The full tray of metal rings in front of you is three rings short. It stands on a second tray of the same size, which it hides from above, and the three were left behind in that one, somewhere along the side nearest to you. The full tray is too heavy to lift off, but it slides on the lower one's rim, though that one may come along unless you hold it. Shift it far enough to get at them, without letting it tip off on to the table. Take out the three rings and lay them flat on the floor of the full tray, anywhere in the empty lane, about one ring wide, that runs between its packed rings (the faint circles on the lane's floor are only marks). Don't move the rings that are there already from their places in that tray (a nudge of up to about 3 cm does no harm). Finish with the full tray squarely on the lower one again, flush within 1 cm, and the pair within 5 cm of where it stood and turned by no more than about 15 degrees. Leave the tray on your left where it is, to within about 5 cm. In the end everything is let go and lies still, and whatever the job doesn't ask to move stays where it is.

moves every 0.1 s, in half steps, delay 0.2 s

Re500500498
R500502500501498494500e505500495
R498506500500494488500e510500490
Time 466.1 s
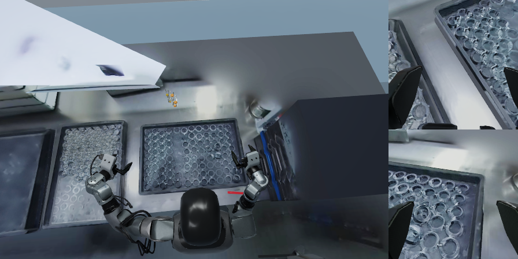C569 R556721311470531590595502531082e556730241 L421722298539559571589497454082e430707234

R496508499501490480500e517498485
R492512499502486476500e520498479
R488516498505482472500e523496471
R484518497505478470500e528494468
R479520494507474469500e532490465
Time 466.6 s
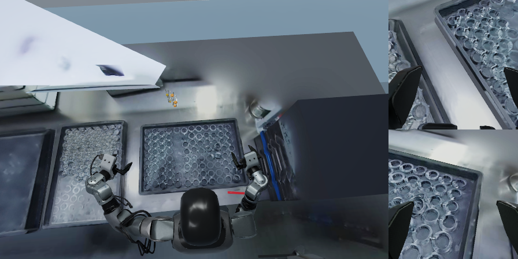C569 R557724310470536588592488537082e559729237 L421722298539559571589497454082e430707234

R471520491507470469500e535488461
R464524484509466473500e535484459
R459526479508464477500e536480457
R454528470509462483500e536476455
R448526463508462491500e536472455
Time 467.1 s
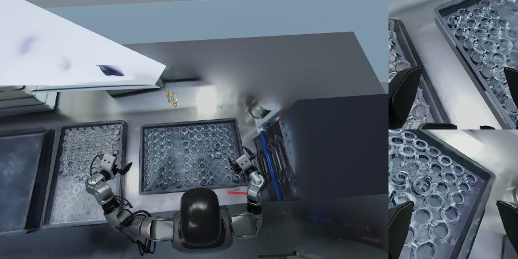C569 R552730307460542581576466555082e567726228 L421722298539559571589497454082e430707234

R447524454509462497500e534466455
R446520448507464505500e532464457
R449516441506468513500e532460457
R452508435503474521500e529456460
R460502434502480527500e529452462
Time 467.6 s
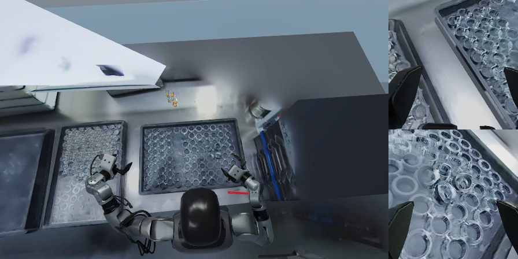C569 R541738296440542568557462573082e574719218 L421722298539559571589497454082e430707234

R466494435501484531500e526452468
R478488439499492532500e523452471
R487482443496498534500e518452475
R496476451494504534500e518452479
R505474458494510534500e515454482
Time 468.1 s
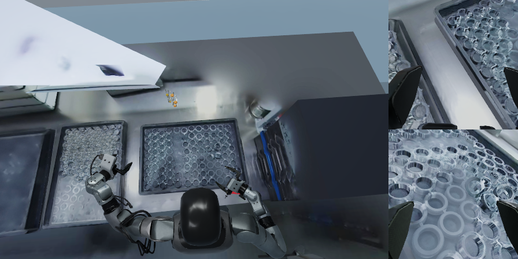C569 R533739281426531560554474580082e580708211 L421722298539559571589497454082e430707234

R512474466495514532500e513458486
R519476473493516529500e510462490
R522478479494516525500e509466493
R523480486495516519500e507470495
R522484490495516515500e505474495
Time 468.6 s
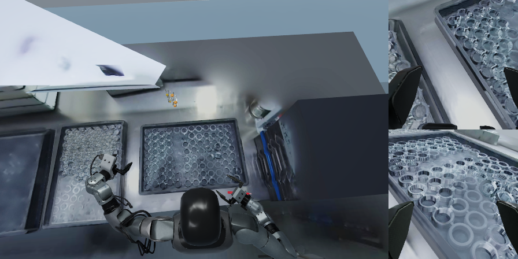C569 R534736272425519563563492577082e583700208 L421722298539559571589497454082e430707234

R519488493496514511500e503480496
R517494497497510508500e502486498
R512496500497506504500e500492498
R510498502
R508500501
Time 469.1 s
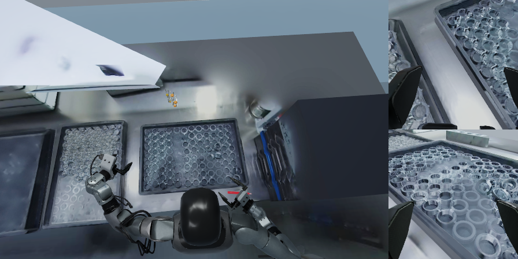C569 R537734270428514568568499573082e584696207 L421722298539559571589497454082e430707234

R508498503
R508498503
R508498503
R506498503
R506500501
R506500501
R504498501
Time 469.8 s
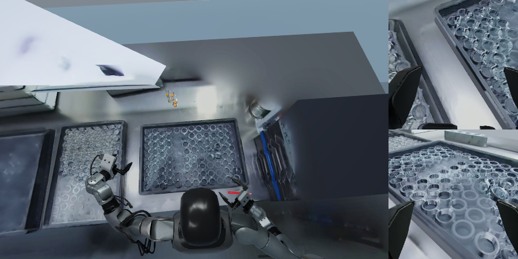C569 R537734271429515568569499572082e584696207 L421722298539559571589497454082e430707234

R504500501
R504498503
R504498503
R504498503
R504498503
R504498503
R504498503
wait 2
R499508492497502495460 L526504490500510500460
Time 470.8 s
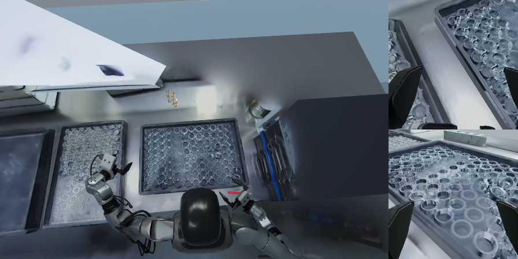C569 R538734271429515569569499572082e583695207 L421722298539559571589497454082e430708234

R497514483493504493460 L554510481500520500460
R493518479491504490460 L575508474502528500460
R491518480491502490460 L581500475504530501477
R491516482493502491463 L577500477504528501489e499502467
R491518480493502491479 L577502477504528501500e499496467
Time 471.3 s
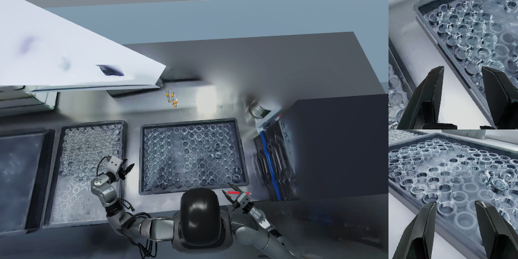C569 R538736268432521570571500570021e583694205 L431725294548560564582496442029e431710230

R491520480491502492500 L579504477504530501500
R492520478491502492500 L583502478506532499500
R489522480491504492500 L582508473502530500500
R489524482491504492500 L582510471502530500500
R489524482489502492500 L582512471500530500500
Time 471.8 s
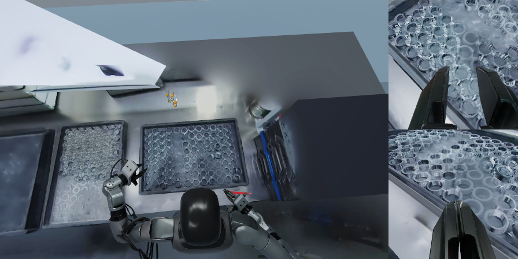C569 R537740264435530570573499568000e582692203 L448726288560559553567498426027e432711225

R489524484489502492500 L582514471500530500500e502500488
R488526486489502492500 L582514469500530500500e500496490
R488526490491502492500 L582514469500530500500
R489524492491502492500 L582512471500530498500
R489522492493502495500 L582514469500530498500
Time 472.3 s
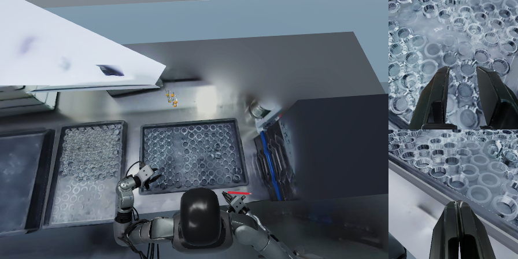C569 R536745262439538570575499566000e581693202 L465729282570560539549499413027e433713223

R489520492493502495500 L582514469498530498500
R489520494493502495500 L583516467498530500500
R489518494493502495500 L581518467498530500500
R489516496495502495500 L579520465498530500500
R491516494494500497500 L577524464498530500500
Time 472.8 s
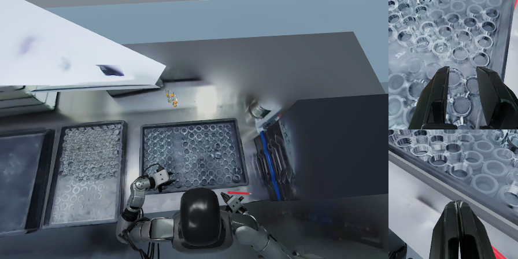C569 R535749262443545569577498564000e580695202 L481732276577560523529500404027e434714226

R491514494494500497500 L575526464498528500500
R491512494494500497500 L567528467498524502500
R493508495 L554528471498516502500e506506523
R492502497 L542526477498510502500e505504517
R492500497 L534522479498506500500
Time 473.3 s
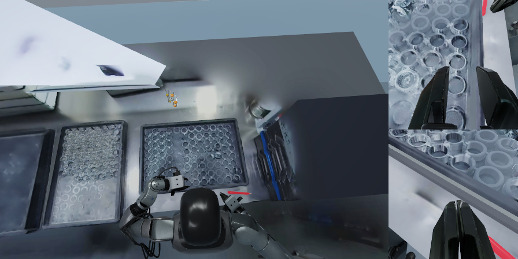C569 R534752261445549568577498563000e580696202 L496736270580560508510500400027e435716232

R492500497 L532514481
R492500497 L522510488
R492500497 L517508493
R494500497 L515508494
R494500497 L515508492
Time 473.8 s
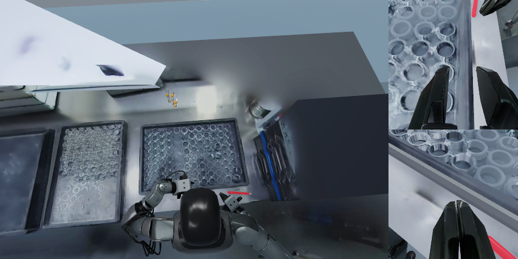C569 R534752261445549568577498563000e580696202 L502739267580560505507499400027e436718234

R494500497 L515508492e500498510
R494500497 L515508494e500498512
R494500497 L516506491
R494500497 L514502492
R496500497 L507498495
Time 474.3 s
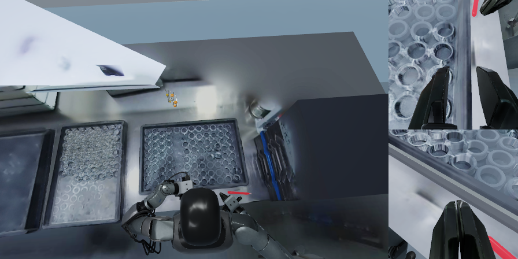C569 R534752261445549568577499564000e580697202 L504741266579561506508500400027e437718235

L505498497
L505498497
L504498499
L505498497
L505498497
L504498499
L504498499
L505498497
L505498497
L505498497
L505498497
R487508514500504500500 L505514495
R473516530500506500500 L505530495498504500500
R472522532 L503542496
R482524525 L500544498
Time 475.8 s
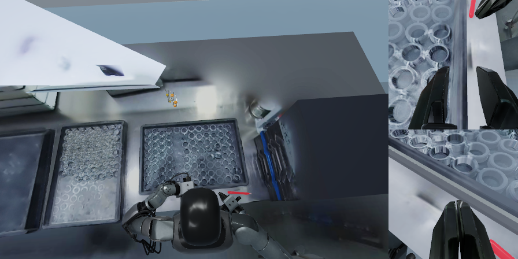C569 R531753264446547570579498562000e579699202 L505743265580560505507499400027e437718235

R491522515 L501538496
R496522510 L500530498502504498500
R499520504 L502518498502504498474
R502520500494500497500 L502508498502502498474
R508526491491500494500 L503498507504496501486
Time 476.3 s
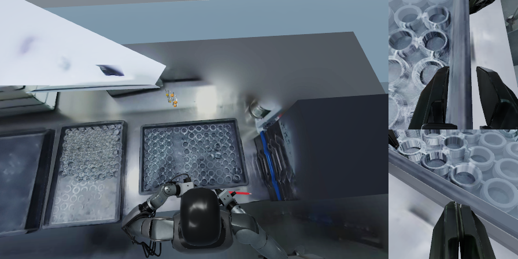C569 R528756268447548570579498562000e577706204 L505750265580560505506500400015e437719232

R513536484485500491500 L501494518510492500485
R517542481484500489500 L501490531514486500485
R520546477482500487500 L499484542520482499490
R518544479482500487500 L497478556525478498490
R518542479484500489500 L496472572531476499490
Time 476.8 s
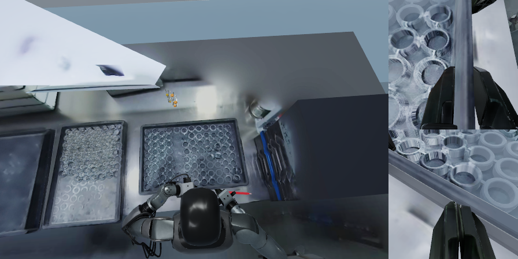C569 R528756269446547570579498561000e577707205 L505750265579561507508501400015e437719232

R518542479484500489500 L494470584531478499490e504502523
R517542481484500489500 L492470594531478499490
R516542478482500489500 L491470602531480497490
R515542474482500489500 L490470606531480497490
R513530486480488486500 L489470602529482499490
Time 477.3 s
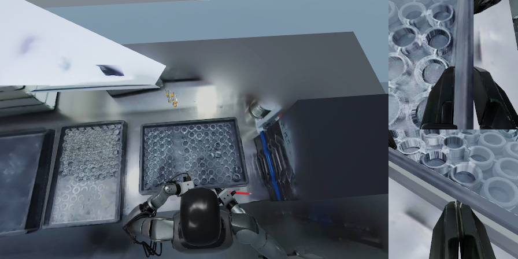C569 R529757269447547570579497561000e577707206 L505750268579561508511500401015e438720234

R511524498478476484500 L489472589524484500490
R507524507475464480500 L494472572523488498490
R508520515477464480500 L498472562521490497490
R511526506477470480500 L498472559521490495490
R515530494476476484500 L496472558523488498490
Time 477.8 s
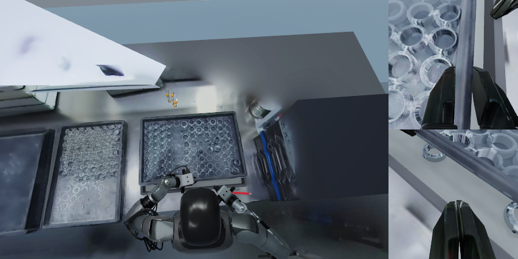C569 R527757272438556556565496576000e581708213 L504750277578562513514503401015e439720238

R516534489476480484500 L496470558523488498490
R519538485474482483500 L496470558523488498490
R521536483478490484500 L495468566525486498490
R523534484482498487500 L494468572525486496490
R525534482484502489500 L494466582525486496490
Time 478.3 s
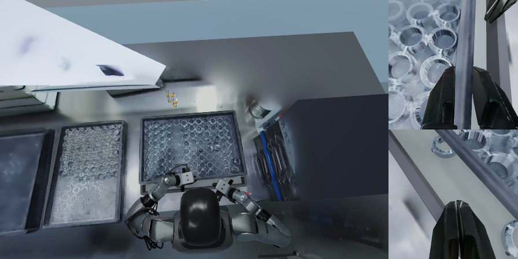C569 R526758273433562540551499586000e584708222 L504750278578562512513503401015e440720240

R525532482486502489500 L493466590525486498490
R525532482486502489500 L492466594525486498490
R525532482486502487500 L490464594525488498490
R525532482484502487500 L491464592525488498490
R525532482484502487500 L491464590525488498490
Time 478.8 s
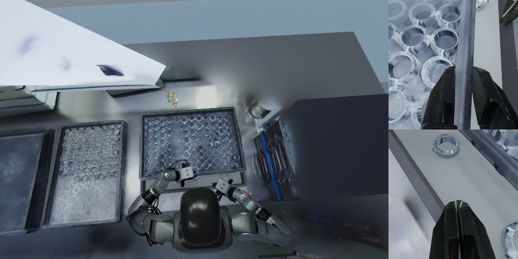C569 R526758273433562540550499586000e584708223 L503750285578561512514502401015e441720244

R525532482484502487500 L492464586525488498490
R525532482486502487500 L492464582525488498490
R525530484486504487500 L493470564521492497490
R524528488488504488500 L496474546518496499490
R521524493490504490500 L500486522510504500490
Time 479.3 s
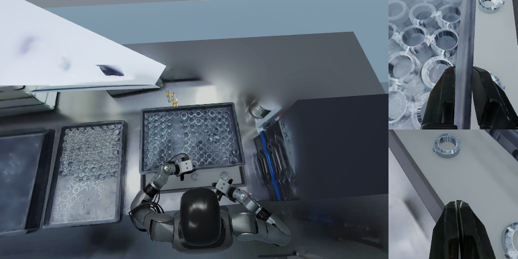C569 R526758273433562540550499586000e584709223 L503750292579561512514501401015e443720248

R520518499493504491500 L503496505504510501490
R515510505497504491500 L505504493500514500514
R512504510501502494500 L507510481494516499514
R512488512493500483500 L507490483494512499512
R513470516486496473500 L505464493498506500500
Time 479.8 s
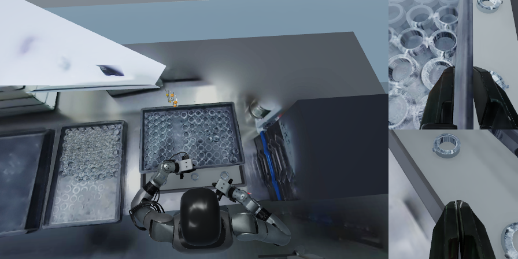C569 R526758273433563540550499586000e584709225 L503751291579561506508500400026e443719250

R508462524481496466522 L503446496498494510500
R495458528481494468522 L502440500497482518500
R499478518482496475516 L498454502497478518500
R508494503483498481500e487496563 L492472499496482513500
R509500506490502486500e495488542 L490480500498486510500
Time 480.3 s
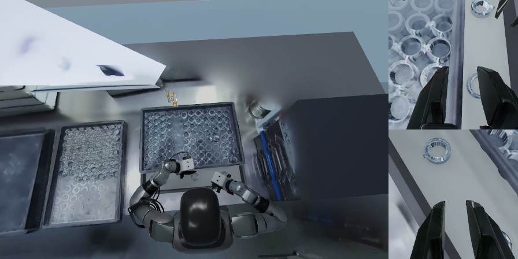C569 R525751279445578530546498589021e583710239 L503742290573568509513499401028e443716253

R504496515494500489500 L491480503500488510500
R500496514493500491500 L491480505500490510500
R502496513495502493500 L495484503501492506500
R505496509 L501488504
R507496509e507484509 L504492503
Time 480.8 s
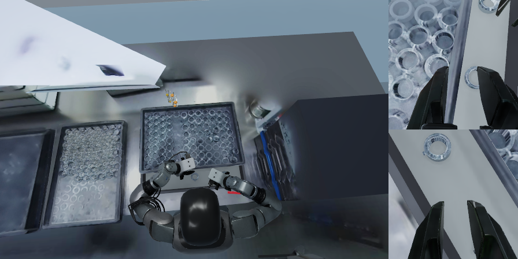C569 R525750279451583524544500590022e581710248 L500740289566574513522498402028e443714256

R506492515e509482510 L503492505
R502492513 L505492505
R498494512 L505492505
R502492513 L503492505
R502492513 L503492505
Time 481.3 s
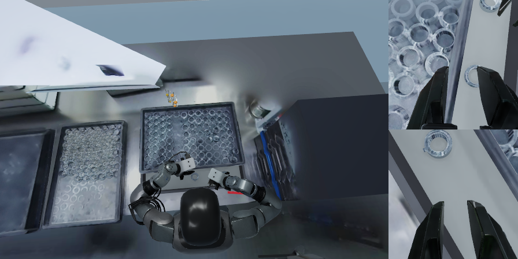C569 R526751279452584523545501589022e581709249 L500740289566574514522498403028e443714256

R502492514 L505492505
R502492514 L503492505
R504492515 L505492505
R504492515 L505492505
R502492514 L503492505
R502492514 L503492505
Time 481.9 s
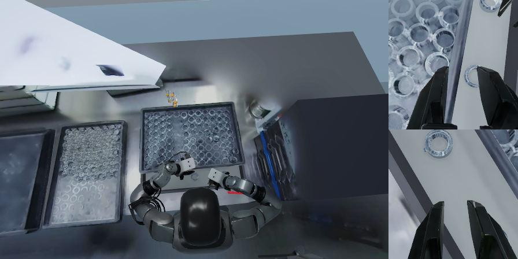C569 R526751279452584524545501589022e581709249 L500740289566574514522498403028e444715256

R504492515 L503492505
R504492515 L503492505
R504492515 L505492505
R525494522506508501500 L508504491502494500500
R546496528508514503500 L512518480502486500500
R564494539511522506500 L513524470500476502494
R557488548514524511500 L510522475502472502494
R549484549517522509500 L507514483501476504500
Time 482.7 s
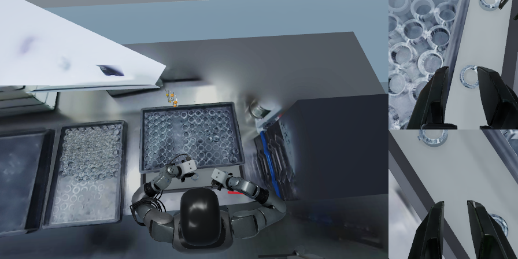C569 R532753278453584525550503586022e584706244 L502743286564574518529497404026e445718254

R541482547517518507500 L502514486501478504500
R537484543515516505500 L502514486501480504500
R536486539513514504500 L508514479500484502500
R531486534512512502500e508480489 L512510480498488500500
R523486530510510500500e507482497 L509506485498492500500
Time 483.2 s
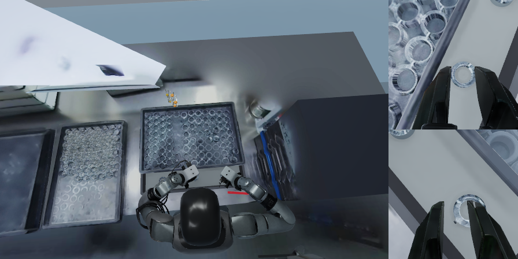C569 R540753282452581534560502580022e588702236 L503747283558576529545500411023e450724250

R520486528508508501500 L508506487498494498500
R517490521506508503500 L508508487498494500500
R523490522506508501500 L510508488498494498500
R524488526508506501500 L513506486498494498500
R522488526508506499500 L508508487
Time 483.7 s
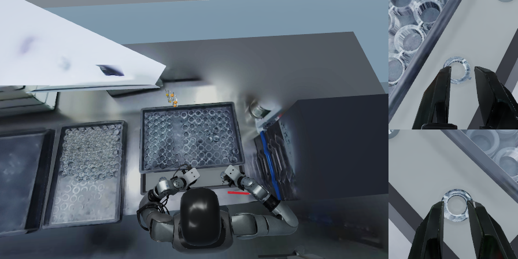C569 R544754284453579539565502576022e589699233 L504749280555577533552500415023e450726248

R518488523509504497500 L510502491e494496501
R513486520507502497500 L507500495e491492505
R511488520507502497500 L507500495
R509488520506502499500 L509498495
R509488520506502499500 L506498499
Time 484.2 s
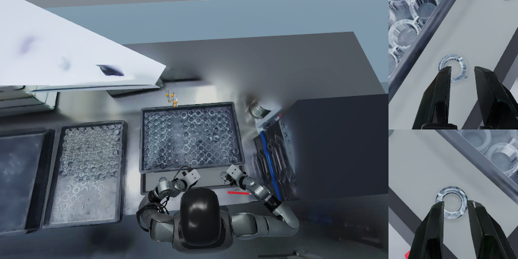C569 R545754284453579540566502575022e589699232 L504750278553577534554500416023e450726247

R509488520506502499500 L504498499
R509488520507502497500 L504498499
R509488520507502497500 L507498497
R509488520507502497500 L504498499
R509488518507502497500 L504498499
R509488518507502497500 L504498499
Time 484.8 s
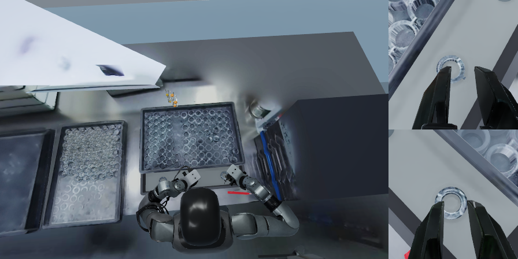C569 R545753285452579540566502575022e589699233 L504750278554577534554499416023e450726247

R509488518506502499500 L506498499
R509488518507502497500 L506498499
R509488518507502497500 L504498499
R509488520507502497500 L506498499
R507488517506502499500 L506498499
R507488517507502497500 L512514502
R507488517507502497500 L518530503
R507488519507502497500 L517542509
R507488517506502499500 L515546507
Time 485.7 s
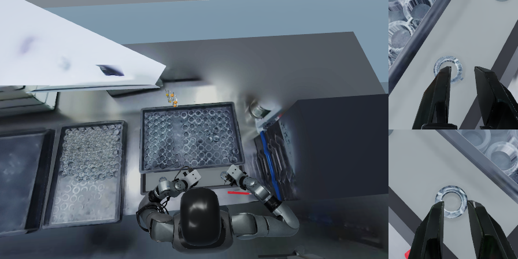C569 R545754285453579540566502575022e589699232 L506752278555577533554498416023e449726247

R507488517 L511540506e488492498
R507488517506502499500 L508536503e490494498
R507486519506502499500 L506528501
R507486519506502499500 L508520501
R507488519506502499500 L504512501502500500477
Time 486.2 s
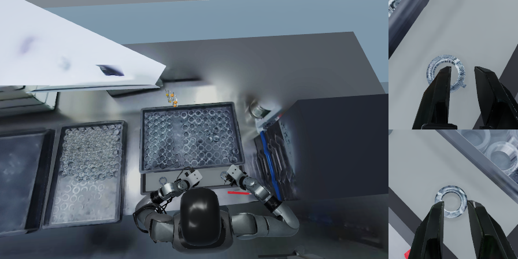C569 R545754284453579540566502575022e589699232 L507760279554577533554498416023e447725246

R507488519506502499500 L502506500502500500477
R507488519506502499500 L502502498500500500490
R507488519507502497500 L502502498500500500491
R507488519507502497500 L502502498500500500491
R508490514
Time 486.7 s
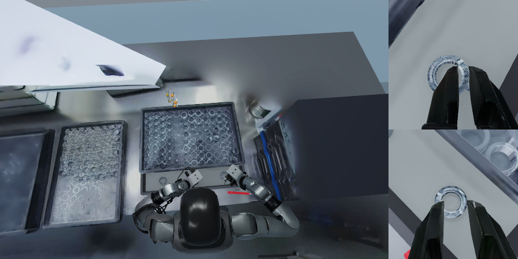C569 R545753285453578540566501575022e589699232 L507762279554577534554499416010e447725245

R506492511
R506492511 L502474498
R504492511 L501448496
R504492511 L505408495
R504492511 L505388497502504498493
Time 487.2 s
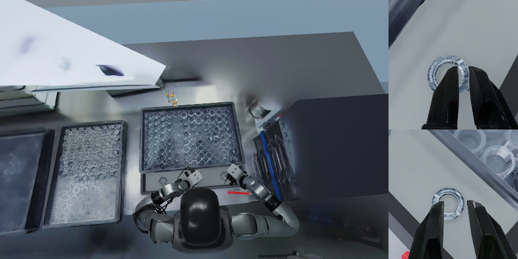C569 R546753286453578541566501575022e589699233 L507759279553578534555499416009e447723248

R504492511 L496386513502498498493e493446576
R504492511 L482396532498488498493e410332586
R505492509 L479436551495478493493
R505492509 L484476556492472488493
R505494509 L501502551489480484493
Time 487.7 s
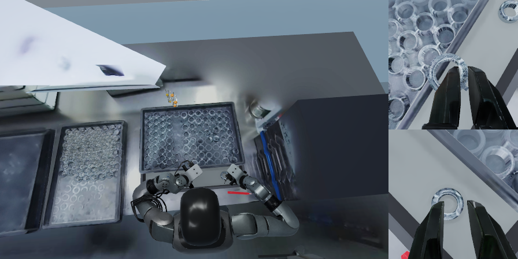C569 R546753286453578541566500575022e589699233 L501736288546576545562509422008e445712259

R503494507 L476494583503474494493
R503496507 L473490589507476495493
R503496507 L472488593509476495493
R503496507 L474484593511476496493e518508515
R503496507 L472484595509474495493e521508518
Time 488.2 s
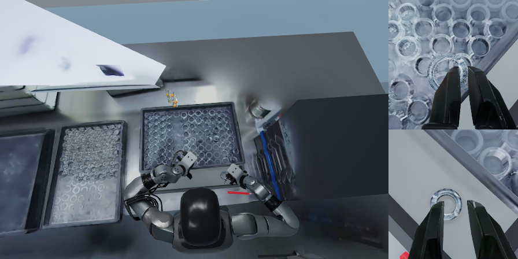C569 R546753286453578542566500575022e589699233 L499738300545576546573499431008e442704262

R503496505 L470484592509474495493
R503496505 L464488593509472497493
R503496505 L468484594511474496493
R503496505 L472484593511476496493
R503496505 L468492590509476497493
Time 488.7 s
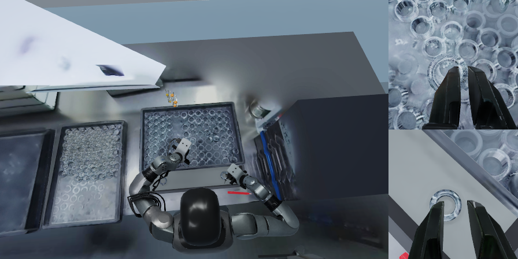C569 R546752286453578542566500575022e589699233 L494738317538574556584499446008e446704265

R503496505 L469498586507476497493
R502498502 L472498578509478497493
L476500567508484499493
L482500556506492499493
L486498546506496501493
